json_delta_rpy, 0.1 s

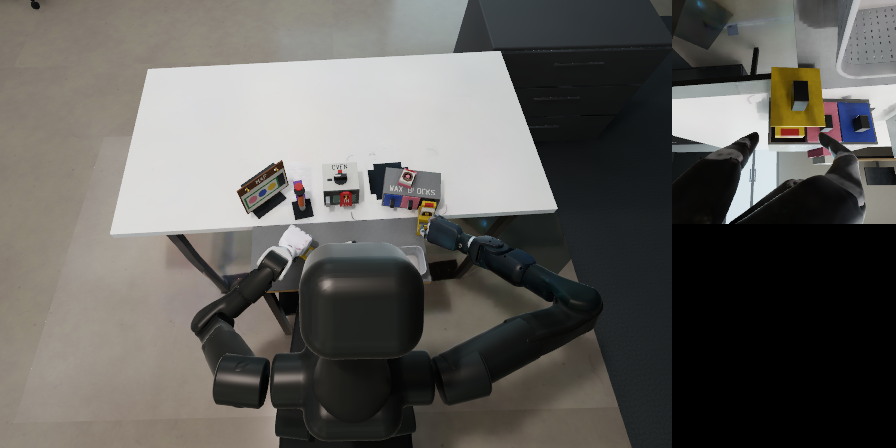R 454 -276 94, 74 -6 -67, 9 100 1, 55, tips 1 86 170, 0 156 180, -12 94 122, -29 102 125, -45 106 121. L 419 133 26, 8 13 -99, 81 -59 -2, 51, tips -3 98 159, -3 170 162, 11 110 106, 31 106 108, 49 108 108. Camera -92 20 1174, 46 0 -89, -2 -100 -1

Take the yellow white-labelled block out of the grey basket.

{"right": {"grip": 0.65}, "left": {"position": {"x": 0.4, "y": -0.2, "z": 4.2}, "rotation": {"roll": 0.5, "pitch": -3.2, "yaw": -0.4}, "grip": 0.87, "thumb": {"thumb_x": -0.4, "thumb_y": -4.7, "thumb_z": 0.5}, "index": {"index_x": -0.3, "index_y": 5.8, "index_z": -1.2}}}
